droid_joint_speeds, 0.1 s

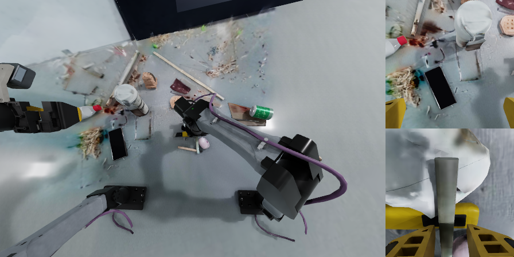R joints 44 125 96 -61 1 37, 295 -22 34, 1 -1 -100, 14 -99 2, 27. L joints 12 77 98 -84 6 12, 272 350 317, 48 -1 -88, -2 -100 -1, 93. Camera 160 -15 571, 28 3 -96, 3 -100 -2

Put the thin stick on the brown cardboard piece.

[0.00, 0.00, 0.00, -0.01, 0.01, 0.01, 0.71, 0.00, 0.00, 0.00, 0.00, 0.00, 0.00, 0.00]
